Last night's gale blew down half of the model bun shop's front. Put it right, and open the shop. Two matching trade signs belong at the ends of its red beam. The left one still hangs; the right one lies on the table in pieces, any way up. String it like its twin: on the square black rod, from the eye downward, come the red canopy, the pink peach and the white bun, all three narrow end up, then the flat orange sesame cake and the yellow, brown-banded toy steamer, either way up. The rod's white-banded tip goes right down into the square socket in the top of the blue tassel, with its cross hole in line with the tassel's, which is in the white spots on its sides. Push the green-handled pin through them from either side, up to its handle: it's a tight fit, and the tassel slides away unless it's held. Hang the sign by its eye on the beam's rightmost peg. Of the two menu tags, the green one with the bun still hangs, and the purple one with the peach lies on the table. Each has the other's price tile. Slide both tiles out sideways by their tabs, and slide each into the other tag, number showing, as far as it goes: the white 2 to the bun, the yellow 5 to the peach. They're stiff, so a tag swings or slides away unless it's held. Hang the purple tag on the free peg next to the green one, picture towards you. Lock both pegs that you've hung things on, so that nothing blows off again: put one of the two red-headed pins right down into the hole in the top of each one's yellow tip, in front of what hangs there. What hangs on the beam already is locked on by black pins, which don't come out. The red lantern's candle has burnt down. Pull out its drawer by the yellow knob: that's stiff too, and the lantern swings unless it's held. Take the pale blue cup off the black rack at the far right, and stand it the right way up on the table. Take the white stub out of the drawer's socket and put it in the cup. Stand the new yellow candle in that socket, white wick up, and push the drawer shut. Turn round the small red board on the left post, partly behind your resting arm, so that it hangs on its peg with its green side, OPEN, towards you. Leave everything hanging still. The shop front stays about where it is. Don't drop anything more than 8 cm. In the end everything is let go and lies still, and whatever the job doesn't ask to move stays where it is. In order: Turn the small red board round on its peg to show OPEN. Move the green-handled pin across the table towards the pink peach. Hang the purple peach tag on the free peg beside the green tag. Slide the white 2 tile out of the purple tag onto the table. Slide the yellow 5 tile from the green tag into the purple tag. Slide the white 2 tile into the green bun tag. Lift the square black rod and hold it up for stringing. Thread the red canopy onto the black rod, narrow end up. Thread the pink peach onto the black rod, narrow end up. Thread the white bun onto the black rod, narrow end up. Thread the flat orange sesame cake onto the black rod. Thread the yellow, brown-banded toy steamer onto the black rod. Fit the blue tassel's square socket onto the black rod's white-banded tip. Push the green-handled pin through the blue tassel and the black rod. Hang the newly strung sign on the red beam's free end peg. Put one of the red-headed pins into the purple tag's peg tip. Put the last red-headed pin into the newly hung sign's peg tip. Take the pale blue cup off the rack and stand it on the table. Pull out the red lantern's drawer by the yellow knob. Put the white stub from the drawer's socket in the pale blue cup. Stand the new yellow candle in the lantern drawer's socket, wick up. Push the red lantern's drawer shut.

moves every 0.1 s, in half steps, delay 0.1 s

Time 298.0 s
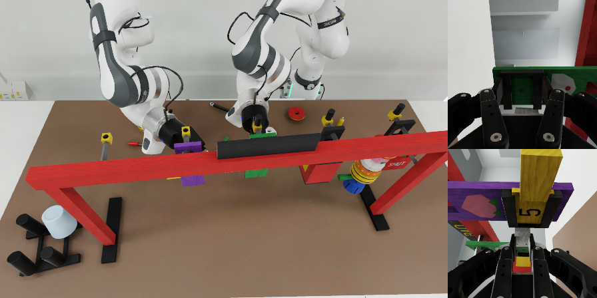C554 R500644343573497432501600497022e416585478 L530645344504502400502600502052e587586492

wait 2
R504502500502498500490
R504504500504498502490
R506506500506496502490
R506508500510496502490
R504506498508498502490
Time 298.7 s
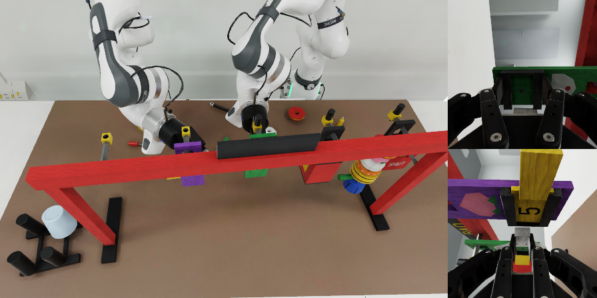C554 R501645343574498433500600497022e416585478 L530645344504502400502600502052e587586492

R502504496508500502490
R500500494
R502500494
R502498492
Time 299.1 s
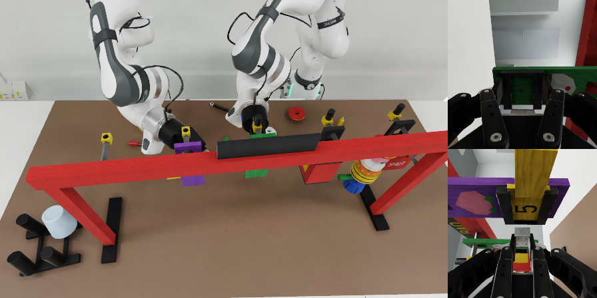C554 R501645344575500434499600499022e416585478 L530645344504502400502600502052e586586492

R502498492
R504498494
R504500496
R504502498
